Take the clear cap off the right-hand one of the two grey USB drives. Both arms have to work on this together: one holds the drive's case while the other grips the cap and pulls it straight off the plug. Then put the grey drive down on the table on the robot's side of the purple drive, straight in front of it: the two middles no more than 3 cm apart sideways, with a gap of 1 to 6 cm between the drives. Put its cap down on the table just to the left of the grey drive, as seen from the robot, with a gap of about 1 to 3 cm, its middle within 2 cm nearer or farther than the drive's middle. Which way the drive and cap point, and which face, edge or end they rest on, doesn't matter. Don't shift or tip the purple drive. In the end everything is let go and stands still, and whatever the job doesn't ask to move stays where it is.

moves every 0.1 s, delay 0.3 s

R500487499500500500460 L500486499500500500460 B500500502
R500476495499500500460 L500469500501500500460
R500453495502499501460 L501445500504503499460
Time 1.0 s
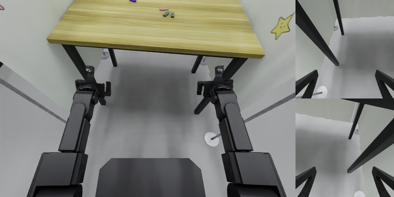C560 R579628350512554583599484496099e582604233 L441629349492555583599512502099e434604232

R503441495502498501466 L498433499504506499478
R507434495502495501482 L493426500506511499493
R508433496502493503495 L494428500506516498500
R505431497503493503500 L496427504507517499500
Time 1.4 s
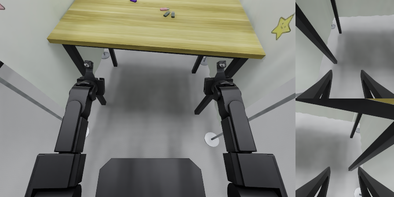C560 R577619348510558581599485498042e583603233 L443620347497559581600509497045e432603232

R499433497503493502500 L501427507507517499500
R484440497502493503500 L514434511506517498500
R475444497502493503500 L522440516505517498500
R468459498502492503500 L527456518504515498500
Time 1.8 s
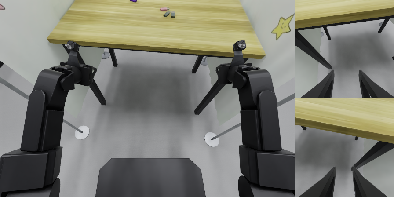C560 R577597346498560580599491509030e589601237 L444597345521557579596503473042e420598236

R466474499502493503500 L525472518503512499500
R467488497499494504500 L521488514500510499500
R469490497499495504500e497498512 L516492513500507499500
R478490499500496503500e504496509 L510493510500504499500
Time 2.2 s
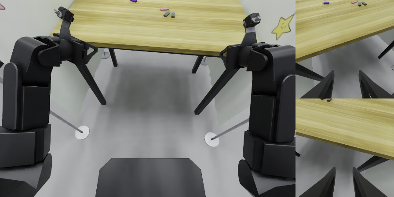C560 R570578346490559580598493517030e590598246 L454576350541552575587502451042e414592249

R482493498500495501500 L509495508500503500500
R489496498 L511496508500504499500
R488497498 L511494508500504499500
R487496498500497501500e507496504 L509495508500503499500
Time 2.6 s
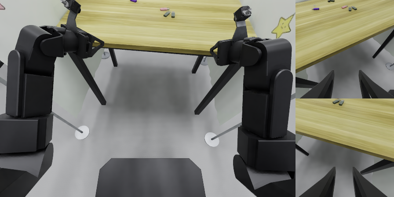C560 R560575345483560578598498522030e588598251 L459573353549551571582501443042e414590256

R487496498500497501500e509495505 L510495507500503499500
R489497497500497499500 L510496507500503499500
R493497497500498499500 L510496506501503499500
R493497498 L509496506
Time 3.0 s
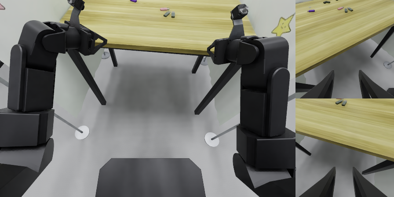C560 R556575345481560578597500524030e588597252 L462572354552551568579500439042e414589259

R494497498e508496502 L507497505
R496498498e508497501 L505496504
R498500497 L503497503
R500499498 L503497503
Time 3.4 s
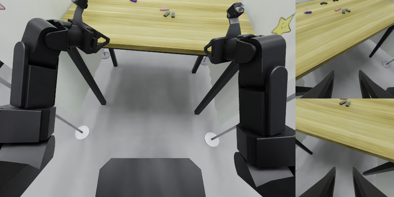C560 R554574345480560577597500525030e589597254 L464572355554551567578500437042e415588261

R499499497 L503498503
R499499498 L503497503
L503498503
L501499502
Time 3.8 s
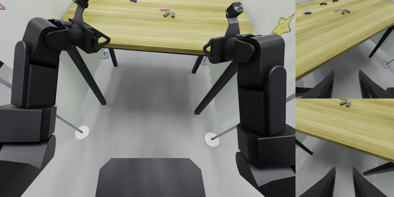C560 R553573345480560577597500526030e590596254 L465571356554551567577500437042e415588261

hold
hold
hold
B505501500
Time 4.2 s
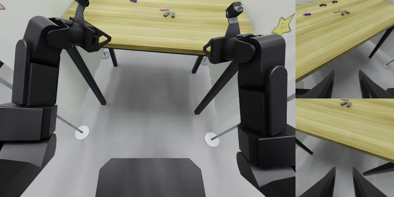C560 R553573345480560577597499526030e591596255 L465571356555550567577500436042e415588262

B510502500
B515503500
B518504500
B520504500
B520505500
B520505500
B520505500
B520505500
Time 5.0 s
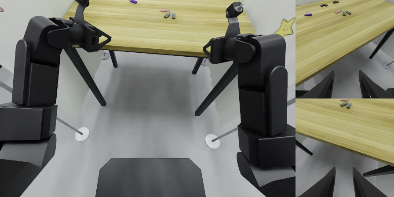C560 R554577346481560578597499525030e591600255 L467575359556550566576500435042e415592265

B521504500
B521504500
B521504500
B521505500
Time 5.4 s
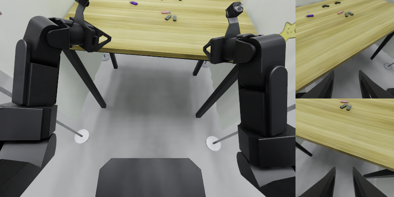C561 R554576345479560577597499526030e592598254 L466573356555550567577500436042e416590262

B520505500
B520505500
B520505500
B520505500
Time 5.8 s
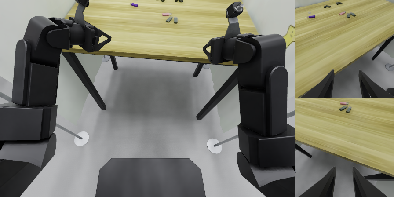C560 R551576344480560577597499525030e588599253 L463574356556550566577500436042e412591262

B520504500
B520504500
B520504500
B520505500
